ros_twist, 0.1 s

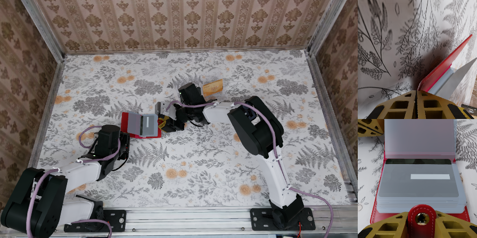R 358 95 24, 0 83 -55, 100 2 3, 20. L 292 227 31, 72 -14 -68, 67 -14 73, 0. Camera -162 -1 947, 50 3 -86, 0 -100 -3

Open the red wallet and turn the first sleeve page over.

right_twist: {linear: {x: 0.000, y: 0.000, z: 0.000}, angular: {x: 0.00, y: 0.00, z: 0.00}}
right_gripper: {position: 0.010}
left_twist: {linear: {x: -0.004, y: 0.005, z: -0.035}, angular: {x: 0.04, y: 0.01, z: -0.03}}
left_gripper: {position: 0.000}
